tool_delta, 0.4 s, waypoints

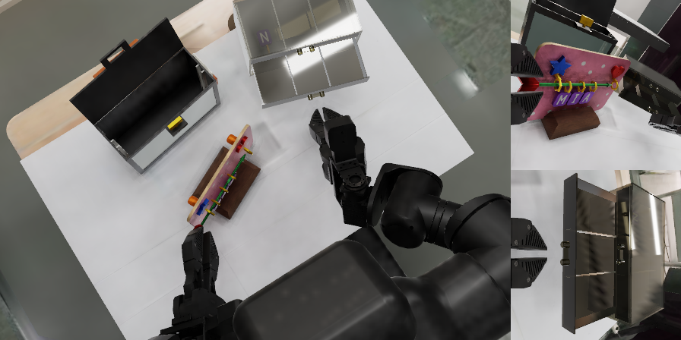R 134 1290 317, -19 67 72, 96 -1 26, 10. L -100 1224 73, -4 45 89, 57 74 -35, 18. Camera 1338, 0 99 16, 100 0 0

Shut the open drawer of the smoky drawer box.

R509500510500500500501 L504500503500500500482
